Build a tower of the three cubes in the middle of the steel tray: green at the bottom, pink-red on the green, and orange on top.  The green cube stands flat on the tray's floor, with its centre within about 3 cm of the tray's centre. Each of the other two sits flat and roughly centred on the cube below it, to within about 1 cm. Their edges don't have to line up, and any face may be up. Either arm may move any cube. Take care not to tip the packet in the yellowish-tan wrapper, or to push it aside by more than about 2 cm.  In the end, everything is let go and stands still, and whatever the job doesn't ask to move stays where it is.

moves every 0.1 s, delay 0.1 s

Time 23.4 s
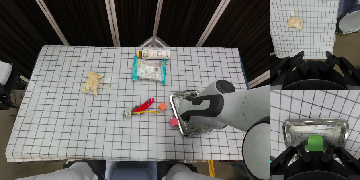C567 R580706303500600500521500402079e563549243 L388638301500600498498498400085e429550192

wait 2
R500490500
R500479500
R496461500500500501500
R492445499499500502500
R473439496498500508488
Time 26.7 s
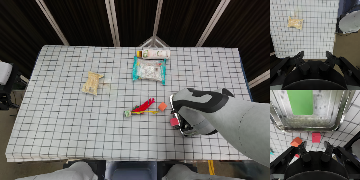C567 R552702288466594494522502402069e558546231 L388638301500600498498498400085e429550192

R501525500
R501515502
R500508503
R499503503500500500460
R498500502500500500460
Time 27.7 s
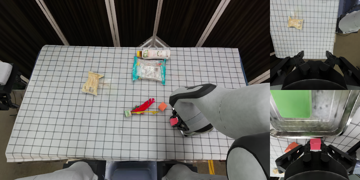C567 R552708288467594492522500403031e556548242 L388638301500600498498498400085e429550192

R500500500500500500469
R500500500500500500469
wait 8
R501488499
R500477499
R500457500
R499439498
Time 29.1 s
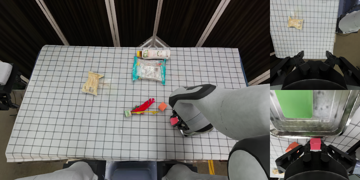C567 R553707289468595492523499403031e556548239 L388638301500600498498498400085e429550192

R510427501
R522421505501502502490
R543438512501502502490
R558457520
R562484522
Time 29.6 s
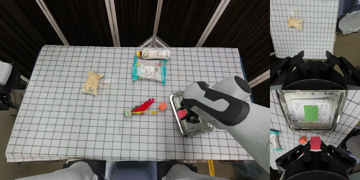C567 R560685294468594494522501402031e559545217 L388638301500600498498498400085e429550192

R559505522
R544523515496498501490
R530534509495497501490
R517532504495497501490
R508527503497498500490
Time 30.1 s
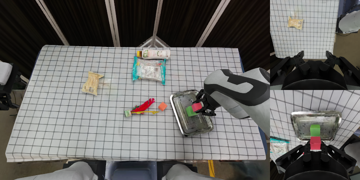C567 R577686302467594495519502402031e562545225 L388638301500600498498498400085e429550192

R504516502
R502508502
R500502502
R499500502
hold
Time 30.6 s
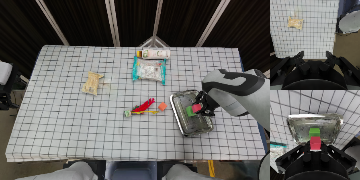C567 R579691302467594493520499402031e563547233 L388638301500600498498498400085e429550192

hold
hold
hold
hold
hold
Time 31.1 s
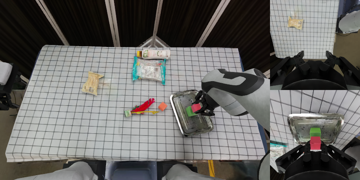C567 R579691302467594493521500402031e563547234 L388638301500600498498498400085e429550192

hold
hold
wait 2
R500505501
R500510502
R500512502
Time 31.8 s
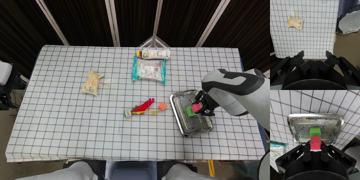C567 R579692302467594493521500402031e563547235 L388638301500600498498498400085e429550192

R501512502
R501508502
R501504502
R500501502
hold
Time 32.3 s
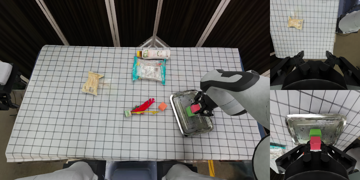C567 R579695303467594493521500402031e564548238 L388638301500600498498498400085e429550192

hold
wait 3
R499500500500500500539
R499500499500500500539
R499500499500500500538
R500500499500500500530
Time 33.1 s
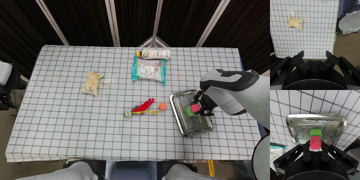C567 R579695303467594493521500402048e564548238 L388638301500600498498498400085e429550192

R500500499500500500522
R500500499500500500514
R500500499500500500506
hold
hold
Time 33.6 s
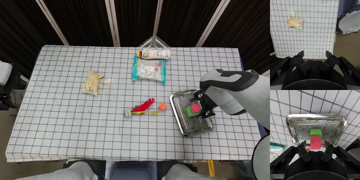C567 R579695303467594493521500402070e564547237 L388638301500600498498498400085e429550192

R501489499
R501479499
R496461500500498500500
R490445499500497499500
R469444502502490495485
R450449504504483491485
R433466504505477488489
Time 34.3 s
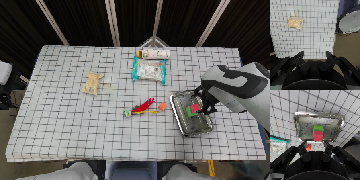C567 R575683306470595494528503404062e562546228 L388638301500600498498498400085e429550192

R422483502505474487500
R423502501506474486500
R429516503507474485500
R448533501507476486500
R465544501506478487500
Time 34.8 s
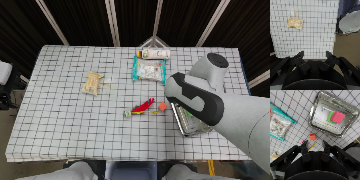C567 R546679309486599495558505419055e556545221 L388638301500600498498498400085e429550192

R484548501504482489500
R496547501503486491500
R501536501501490493500
R502526501501493495500
R501514502500496497500
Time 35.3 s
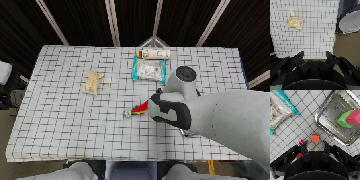C567 R540695309498600500576501434055e553546233 L388638301500600498498498400085e429550192

R501506502
R501502502
R501500503
R501500503
R501500503
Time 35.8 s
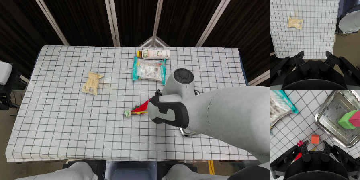C567 R540696309499600500577501436055e552547236 L388638301500600498498498400085e429550192

R501500502
R501500502
hold
hold
hold
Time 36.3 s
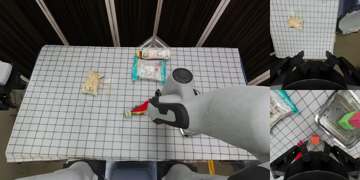C567 R540696310500600500577500436055e552547236 L388638301500600498498498400085e429550192

hold
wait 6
R499509499500502500500
R498519498500503500500
R498528498500505500500
R498534499501506500500
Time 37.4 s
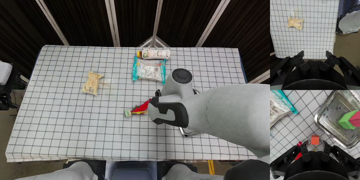C567 R540698309500600500575500434055e552548239 L388638301500600498498498400085e429550192

R499530500501505500500
R499524501501504500500
R498514502
R497506503
R496502504501500501460
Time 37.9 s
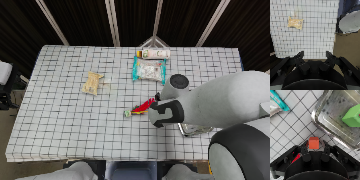C567 R541707308501600499572499431055e552551248 L388638301500600498498498400085e429550192

R496500503501500501460
R497500502501500501460
R497500501501500501460
R497501501501500501466
R497501500501500500469
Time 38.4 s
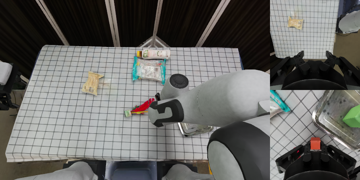C567 R540707309500600499572499430031e552551249 L388638301500600498498498400085e429550192

R497501500501500500469
R498501499500500500469
hold
hold
hold
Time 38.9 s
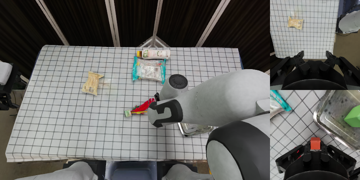C567 R540708310500600500572500430031e551550247 L388638301500600498498498400085e429550192

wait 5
R500487499
R500475499
R500453499500505500490
R500433498500509500490
R504413497500514500490
R508401495501517500490
R531411490501520500490
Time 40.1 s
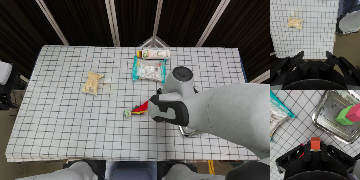C567 R540693310500600499564499423031e553547234 L388638301500600498498498400085e429550192

R554426485502521499490
R578453480501523499490
R592475475500523499490
R589495474499521498490
R580507475499518498490
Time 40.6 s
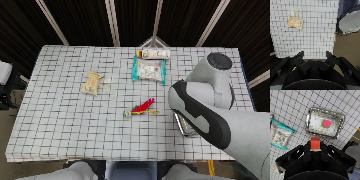C567 R564672308498600501536502407031e556545210 L388638301500600498498498400085e429550192

R557517480499513498490
R540524487499510497490
R523524494500506497490
R513522497499504497490
R508514499500502497490
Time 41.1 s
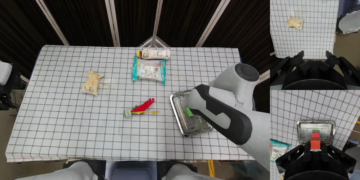C567 R578679303498600500522501402031e557545212 L388638301500600498498498400085e429550192

R507506500
R507501500
R506498499
R506497499
R506498499
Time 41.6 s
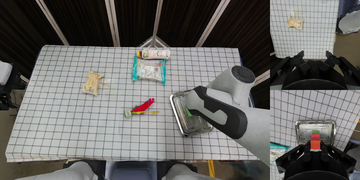C567 R578682303498600500520500402031e558545216 L388638301500600498498498400085e429550192

R506498499
R504498499
R501498499
R499498499
R499498499
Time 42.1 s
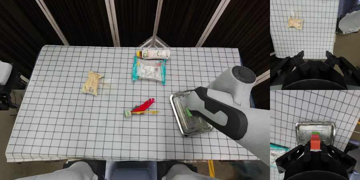C567 R580682303500600500521500402031e558545215 L388638301500600498498498400085e429550192

R499498499
hold
hold
hold
hold
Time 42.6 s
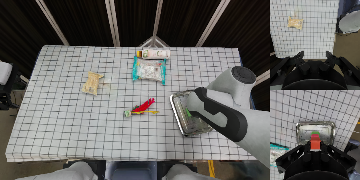C567 R580681303500600501521501402031e557545215 L388638301500600498498498400085e429550192

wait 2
R501506501
R501511502
R501513502
R501514503
R501511503
R501508503
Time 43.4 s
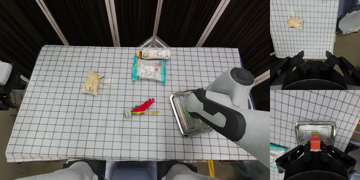C567 R580683302501600501521501402031e558545216 L388638301500600498498498400085e429550192

R501506503
R501505504
R501505504
R501504503
R501503503
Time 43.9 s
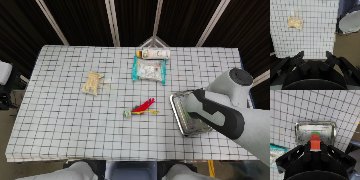C567 R580684303501600501521501402031e558545218 L388638301500600498498498400085e429550192

R501501503
R501500503
R501499503
hold
hold
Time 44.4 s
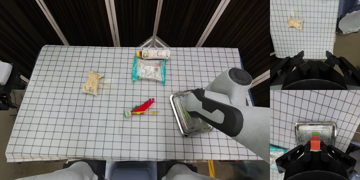C567 R580685303501600501521500402031e558545219 L388638301500600498498498400085e429550192

hold
hold
hold
R499500499499500501539
R499500499499499501539
R498500499499499501539
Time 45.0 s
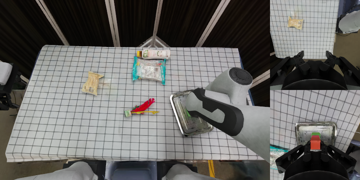C567 R581685304501600501521500402035e558545219 L388638301500600498498498400085e429550192

R498500499499499501531
R498500499499499501522
R499499499499500500514
R499499499500500500506
hold
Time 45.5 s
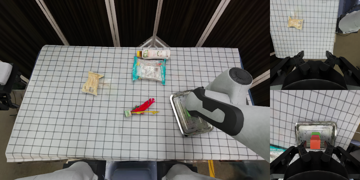C567 R580685303500600500521500402070e558545219 L388638301500600498498498400085e429550192

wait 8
R500491500
R500482500
R500467500
R500454500
R500447500
R500444500
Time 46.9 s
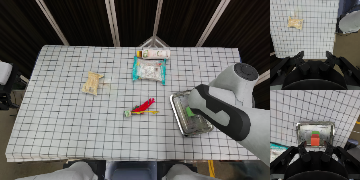C567 R580675304499600499521500402070e557545211 L388638301500600498498498400085e429550192

R500451499
R500459499
R501472499
R501482499
R501491499
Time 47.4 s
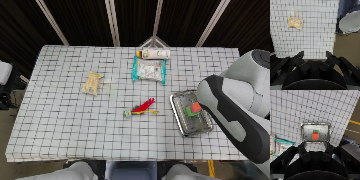C567 R580661303499600501521501402070e555547199 L388638301500600498498498400085e429550192

R501496499
R501499500
hold
R502499500
R502499500
R502499500
R502499501
R503499500
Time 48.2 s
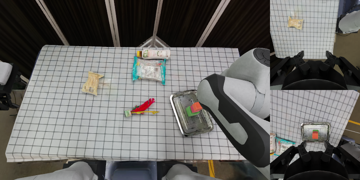C567 R579660303499600501522501402070e554547197 L388638301500600498498498400085e429550192

R503500500
R503500500
R503501499
R503501499
R502501500
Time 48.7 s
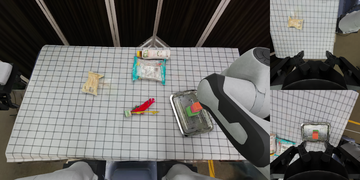C567 R580659303500600501521501402070e554547197 L388638301500600498498498400085e429550192

hold
hold
hold
hold
hold
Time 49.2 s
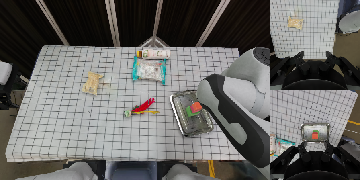C567 R580659303500600501521500402070e554547197 L388638301500600498498498400085e429550192

hold
hold
hold
hold
hold
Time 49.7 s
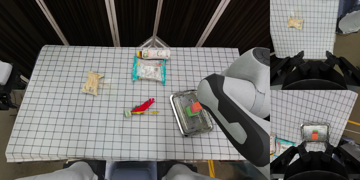C567 R580660303500600500521500402070e554547198 L388638301500600498498498400085e429550192

hold
hold
hold
hold
hold
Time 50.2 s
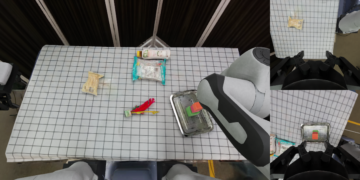C567 R580660303500600500521500402070e554547198 L388638301500600498498498400085e429550192

done
